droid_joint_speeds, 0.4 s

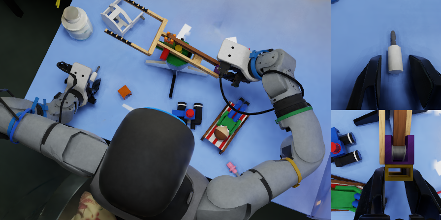R joints -72 -50 56 10 29 35 66, 312 -67 129, -1 52 -85, 100 -1 -2, 20. L joints -5 91 -71 -14 -79 -31 21, 205 269 10, 75 -3 -66, -4 -100 0, 31. Camera -14 -32 1008, 20 8 -98, 36 -93 0

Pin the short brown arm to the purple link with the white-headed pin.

[0.00, 0.00, 0.00, 0.00, 0.00, 0.00, 0.00, 1.00, 0.01, 0.00, 0.00, 0.01, 0.00, -0.01, -0.01, 0.62]
